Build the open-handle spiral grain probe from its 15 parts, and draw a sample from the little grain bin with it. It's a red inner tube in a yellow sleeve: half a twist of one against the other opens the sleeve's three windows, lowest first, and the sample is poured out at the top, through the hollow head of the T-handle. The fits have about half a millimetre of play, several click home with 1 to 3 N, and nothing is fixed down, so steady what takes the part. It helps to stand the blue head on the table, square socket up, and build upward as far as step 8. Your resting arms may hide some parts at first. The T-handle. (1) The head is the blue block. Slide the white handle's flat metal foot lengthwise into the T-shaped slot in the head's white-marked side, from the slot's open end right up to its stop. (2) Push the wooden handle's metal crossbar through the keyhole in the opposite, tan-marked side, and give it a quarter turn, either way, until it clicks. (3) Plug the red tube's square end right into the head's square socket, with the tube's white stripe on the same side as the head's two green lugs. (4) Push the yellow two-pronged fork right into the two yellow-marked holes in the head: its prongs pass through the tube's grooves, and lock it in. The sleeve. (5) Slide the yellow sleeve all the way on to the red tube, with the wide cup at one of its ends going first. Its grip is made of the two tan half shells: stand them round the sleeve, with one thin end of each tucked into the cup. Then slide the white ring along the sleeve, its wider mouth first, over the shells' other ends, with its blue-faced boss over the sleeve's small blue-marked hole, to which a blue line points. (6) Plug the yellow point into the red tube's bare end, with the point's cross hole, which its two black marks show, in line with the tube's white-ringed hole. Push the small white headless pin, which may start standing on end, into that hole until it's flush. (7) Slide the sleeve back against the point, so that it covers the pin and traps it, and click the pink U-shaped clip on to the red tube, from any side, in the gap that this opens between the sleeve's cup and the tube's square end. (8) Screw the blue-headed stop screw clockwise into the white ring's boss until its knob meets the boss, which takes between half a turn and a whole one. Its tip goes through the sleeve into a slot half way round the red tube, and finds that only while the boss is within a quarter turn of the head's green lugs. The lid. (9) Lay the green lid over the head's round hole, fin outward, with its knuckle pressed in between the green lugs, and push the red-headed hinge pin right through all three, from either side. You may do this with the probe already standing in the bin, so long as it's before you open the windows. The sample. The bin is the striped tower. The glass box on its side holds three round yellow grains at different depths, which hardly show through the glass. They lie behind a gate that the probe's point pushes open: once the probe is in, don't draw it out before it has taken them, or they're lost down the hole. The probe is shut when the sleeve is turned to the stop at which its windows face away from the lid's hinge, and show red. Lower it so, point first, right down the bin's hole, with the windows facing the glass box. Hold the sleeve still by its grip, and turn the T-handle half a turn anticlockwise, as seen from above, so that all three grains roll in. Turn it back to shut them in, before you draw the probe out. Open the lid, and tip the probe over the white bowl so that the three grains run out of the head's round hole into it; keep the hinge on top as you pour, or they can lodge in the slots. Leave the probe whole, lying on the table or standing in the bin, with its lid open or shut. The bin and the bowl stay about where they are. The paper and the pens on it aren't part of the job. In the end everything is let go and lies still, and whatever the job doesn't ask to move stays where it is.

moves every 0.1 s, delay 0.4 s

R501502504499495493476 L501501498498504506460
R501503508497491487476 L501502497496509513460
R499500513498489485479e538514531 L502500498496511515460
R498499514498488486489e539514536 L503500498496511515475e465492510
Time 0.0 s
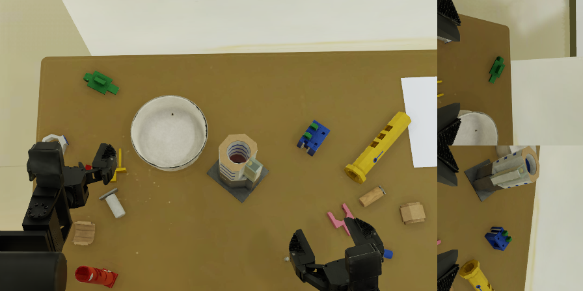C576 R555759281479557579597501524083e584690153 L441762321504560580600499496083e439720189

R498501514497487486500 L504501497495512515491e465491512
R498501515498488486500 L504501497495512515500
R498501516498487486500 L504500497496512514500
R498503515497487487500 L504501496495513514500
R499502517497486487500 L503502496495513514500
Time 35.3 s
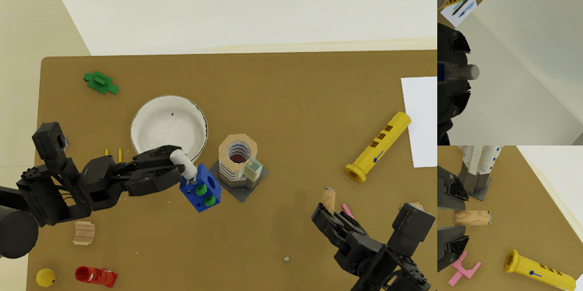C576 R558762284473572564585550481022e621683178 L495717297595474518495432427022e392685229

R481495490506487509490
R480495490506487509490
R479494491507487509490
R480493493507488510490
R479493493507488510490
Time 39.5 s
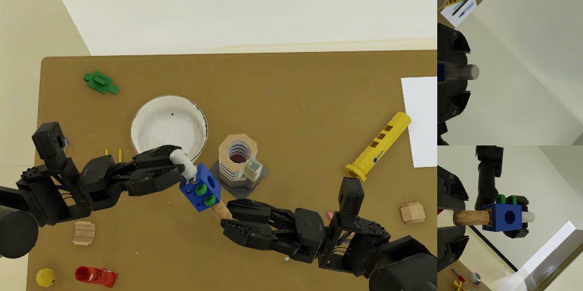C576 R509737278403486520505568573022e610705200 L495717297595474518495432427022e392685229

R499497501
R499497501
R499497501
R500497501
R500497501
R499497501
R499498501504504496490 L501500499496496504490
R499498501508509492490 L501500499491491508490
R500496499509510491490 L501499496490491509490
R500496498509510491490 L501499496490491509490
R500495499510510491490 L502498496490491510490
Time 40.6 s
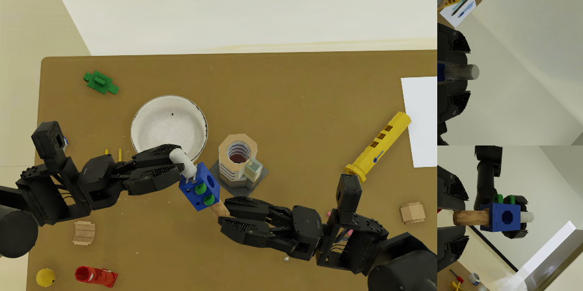C576 R508737279403487521507567574022e610705200 L495717298595476520497431428022e392684228

R500495499510510491490 L502497496491491510490
R499495499510511491490 L501497497491490509490
R499495500510511491490 L501498498490490509490
R499495499509510492490 L502497498491490509490
R499495499509510492490 L502497497491491509490
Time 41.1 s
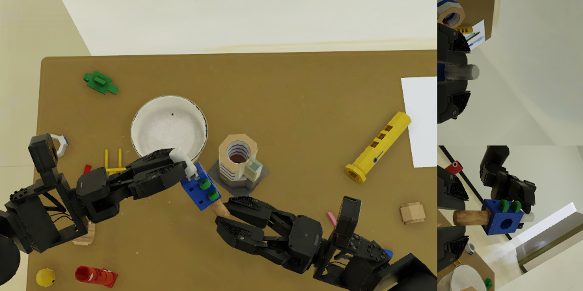C576 R508737280407501538533551580022e612701190 L495718298592499540524422443022e384676220

R499495499510510491490 L502497497490491509490
R499495500510510491490 L502497498491490510490
R498495499505506496490 L502496498495495505490
R498495499e495500493 L502496498
R499496500 L502499498
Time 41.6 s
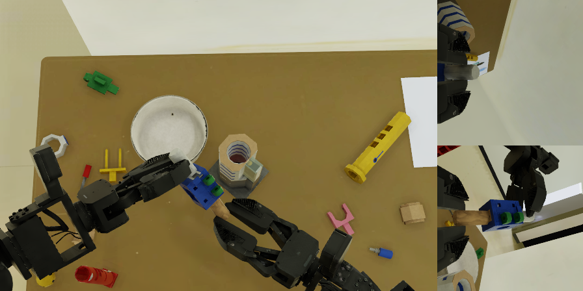C576 R509738280418510556557528578022e610698181 L494719298580524555549421464022e380669215

R500497500 L502499498
R500497500 L502499498
R499497500 L502499498
R499497500 L502499498
R500498500 L502499498
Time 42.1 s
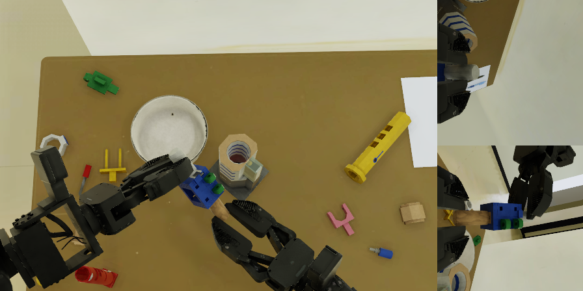C576 R508737280423512563564519575022e608698177 L494718298574533559556422472022e380668214

R500499500 L502500499
R500500500 L502500499
R500500500500500500514 L502500499
R500499500500500500513
R500499500500500500511
R500499500500500500505 L497500502
L497500502
L498500502
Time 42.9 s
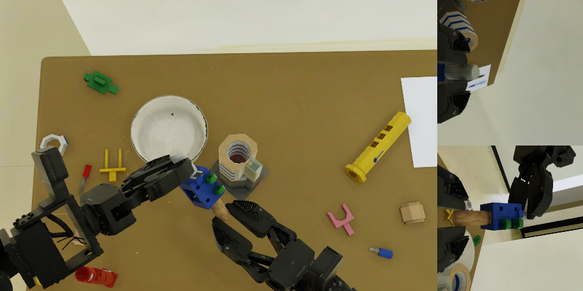C576 R508737280423512563564519575026e607698176 L495718298575533558556422472022e380668215

L498500502
L498500502
L498500502
L498500502
R507499495 L495507501492498501490
R513497490 L493514499484497501490
R515497488 L493515499483497501490
R515498488 L492516500483497501490
R512499491 L492518499483496502490
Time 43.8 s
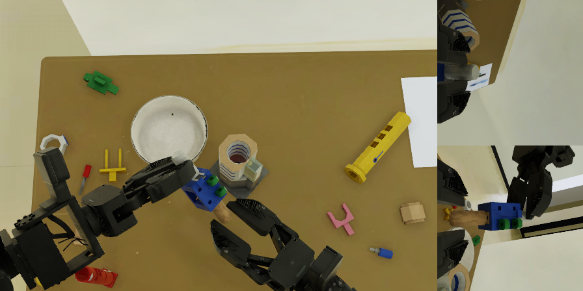C576 R509737279423512563564519575033e608697176 L495719297575534557556421474022e380668215

R508500494 L492518499483496502490
R504500497 L492519498482496502490
L491520499483495503490
L491521498484494503490
L491523497483494503490
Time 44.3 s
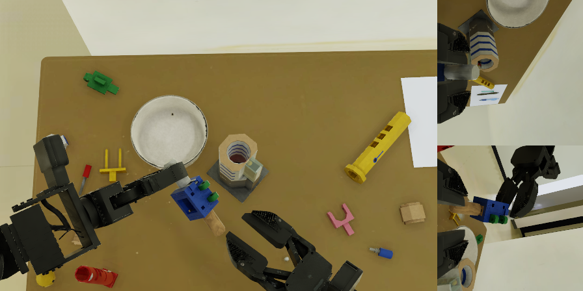C576 R515736274423512563564519575033e612691173 L491729296570554547559420505022e380667217

L490524497483493504490
L490524498484492504490
L491525497484492504490
L490527496484492505490
L490527496484492505490e509516508
